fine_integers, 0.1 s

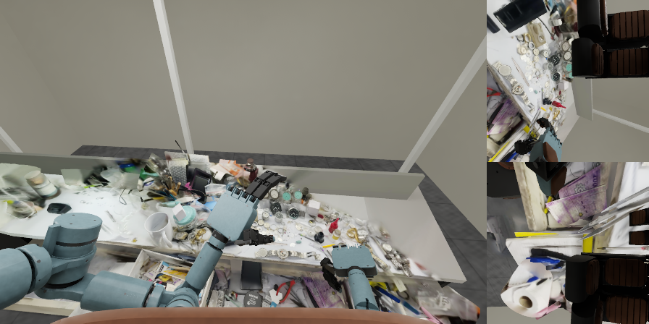R 337 -329 28, -42 -18 -89, -73 64 21, 102, tips -76 -56 119, -105 -172 114, -81 -184 110, -14 -81 61, 5 -92 52. L 396 -64 284, 25 -56 -79, 90 -18 41, 146, tips -81 47 121, -117 209 88, -92 222 83, -12 83 62, 8 92 53. Base. Camera 57 0 750, 78 1 -63, 1 -100 -1
33660,-32850,2844,11554,-24019,-215,10202,-7565,-5591,11910,-10506,-17170,11399,-8063,-18360,11034,-1407,-8132,6125,542,-9172,5243,39614,-6366,28445,20100,14672,-1786,14613,-8052,4667,12070,-11733,20910,8792,-9207,22189,8273,-1211,8273,6167,835,9173,5298,0,0,0

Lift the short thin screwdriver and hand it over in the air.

33362,-32957,2816,11554,-24021,-214,10162,-7552,-5649,11882,-10580,-17297,11350,-8060,-18355,11035,-1408,-8143,6151,543,-9182,5273,39590,-6376,28435,20075,14673,-1799,14671,-8076,4694,12068,-11750,20940,8760,-9194,22166,8300,-1209,8246,6107,835,9164,5273,-7,8,2
